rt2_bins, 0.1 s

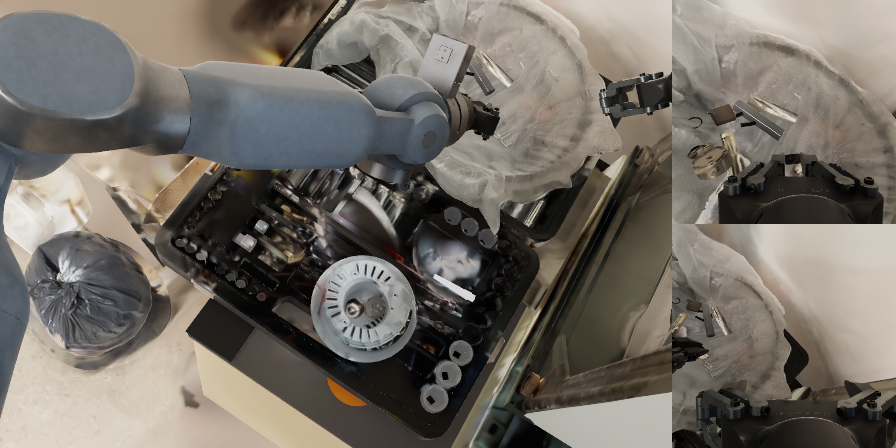R 674 -265 231, 54 -8 -84, 43 -83 36, 103. L 698 -132 46, 61 -44 -66, -28 -90 33, 18. Camera 143 51 870, 36 -4 -93, 29 -95 15

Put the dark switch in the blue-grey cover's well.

0 128 128 128 128 128 128 0 128 128 129 129 128 128 243
